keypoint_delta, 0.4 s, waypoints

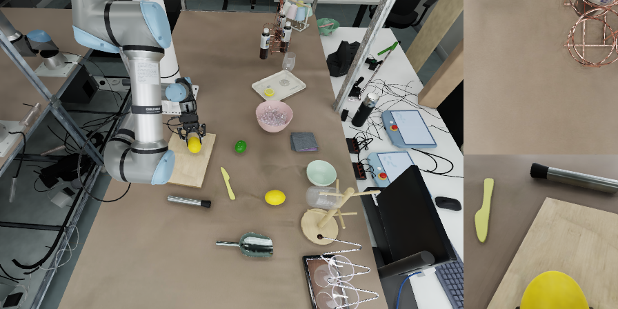R -202 962 746, 10 82 -57, -99 0 -17, 63. L 139 814 1923, -7 100 4, 5 4 -100, 88. Camera 1026, -1 82 58, 100 1 0

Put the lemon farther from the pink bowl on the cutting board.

R500508500523500504476500496
